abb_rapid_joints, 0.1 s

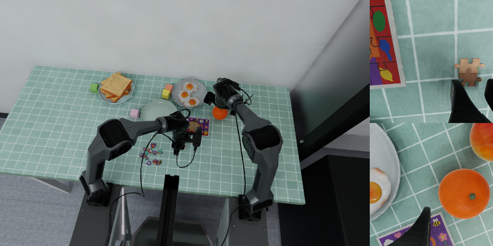R joints 24 112 -87 -13 60 53, 404 -168 101, 23 -10 -97, -40 -92 0, 99. L joints -52 115 -76 0 55 44, 233 4 24, 1 0 -100, -99 10 -1, 27. Camera -153 -37 979, 46 3 -89, 9 -100 2
T_ROB_R: MoveAbsJ [24.2,112.5,-86.7,-13.5,60.4,53.1], vmax, fine, tool0;
T_ROB_R: g_MoveTo 98.6;
T_ROB_L: MoveAbsJ [-51.8,115.0,-75.7,0.1,54.6,44.0], vmax, fine, tool0;
T_ROB_L: g_MoveTo 27.5;

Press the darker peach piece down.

T_ROB_R: g_MoveTo 99.8;
T_ROB_L: MoveAbsJ [-51.7,115.1,-75.9,0.1,55.0,44.2], vmax, fine, tool0;
T_ROB_L: g_MoveTo 28.2;
